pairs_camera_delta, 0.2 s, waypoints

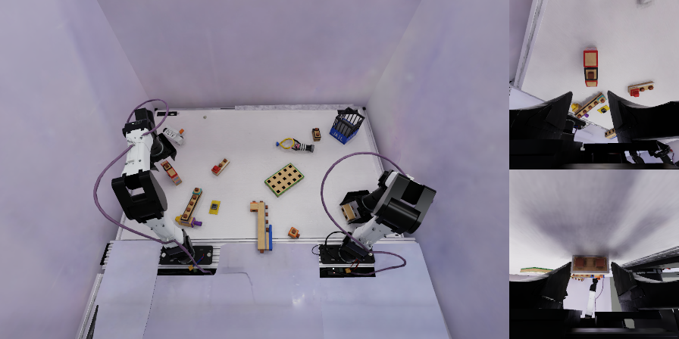R 388 181 974, -31 54 78, 21 84 -50, 81. L -370 -27 959, -18 30 94, 75 -58 32, 70. Camera 953, -2 -51 -86

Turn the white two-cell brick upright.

R: position x=+0 y=+0 z=+0 rotation rx=+0.0 ry=+0.0 rz=+0.0 grip=-3 | L: rotation rx=-0.1 ry=+0.0 rz=+0.0 grip=+1
